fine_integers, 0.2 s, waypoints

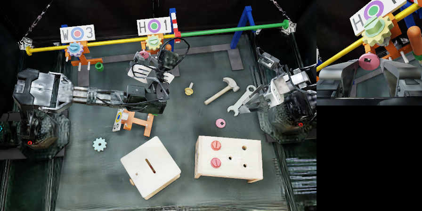R -29 -241 261, -8 77 -63, -56 49 67, 64. L 177 55 247, 95 17 -28, -2 -82 -57, 37. Camera -309 23 1003, 37 -1 -93, -6 -100 -2
-2919,-24061,26115,-8317,25503,12541,6360,17661,5487,24745,-21380,4957,-15143,3659

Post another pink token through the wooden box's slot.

-2916,-24062,26110,-8320,25517,12534,6360,15334,5091,25048,-21586,5148,-15261,0
